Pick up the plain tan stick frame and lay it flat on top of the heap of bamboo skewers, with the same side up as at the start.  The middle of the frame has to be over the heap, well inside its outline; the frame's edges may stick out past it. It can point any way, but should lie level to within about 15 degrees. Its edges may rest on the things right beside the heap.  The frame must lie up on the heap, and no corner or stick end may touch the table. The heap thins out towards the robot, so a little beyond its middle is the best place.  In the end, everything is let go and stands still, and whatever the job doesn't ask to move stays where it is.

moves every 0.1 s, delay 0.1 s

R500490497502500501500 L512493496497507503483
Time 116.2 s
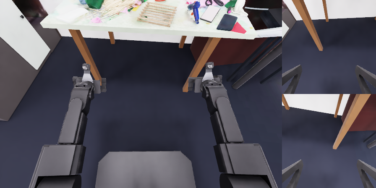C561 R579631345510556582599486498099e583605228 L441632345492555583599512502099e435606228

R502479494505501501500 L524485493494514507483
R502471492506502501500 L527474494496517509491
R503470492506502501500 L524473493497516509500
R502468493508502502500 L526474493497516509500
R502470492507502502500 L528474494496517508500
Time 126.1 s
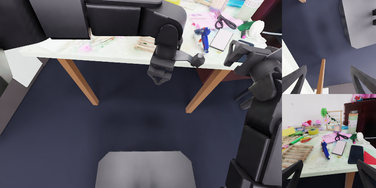C561 R581561323514511598598510485099e578607217 L520587316499600500467499406081e445519310

B520498500
B520498500
B520498500
B520498500
B520497500
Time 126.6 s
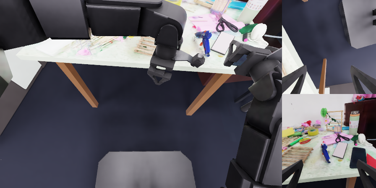C561 R581561323514511598598510485099e578607217 L520587316499600500467499406081e445519310

B520497500
B520497500
B520498500
B520498500
B520498500
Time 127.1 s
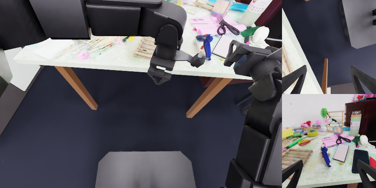C561 R581561323514511598598510485099e579607217 L520587316499600500467499406081e445519310

B520497500
B520497500
B520497500
B520498500
B520498500
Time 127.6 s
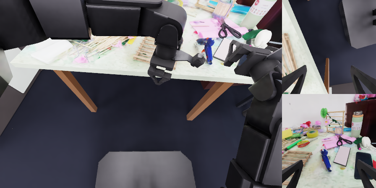C561 R581561323514511598598510485099e578607217 L520587316499600500467499406081e445519310

B520498500
B520498500
B520497500
B520497500
B520497500
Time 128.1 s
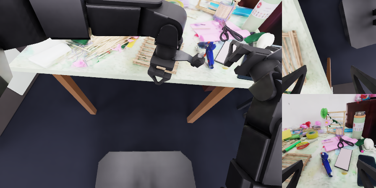C561 R581561323514511598598510485099e578607217 L520587316499600500467499406081e445519310

B520497500
B521498500
B521498500
B521498500
B520498500
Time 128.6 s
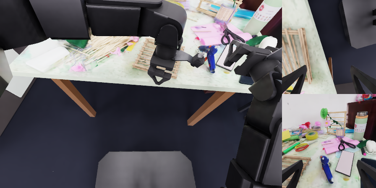C561 R581561323514511598598510485099e579607217 L520587316499600500467499406081e445519310

B520497500
B520497500
B520497500
B520497500
B520498500
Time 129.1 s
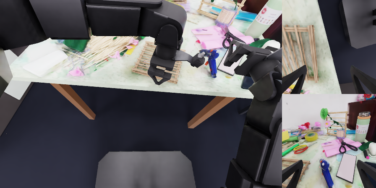C561 R581561323514511598598510485099e578607217 L520587316499600500467499406081e445519310

B520498500
B520498500
B520498500
B520497500
B520497500
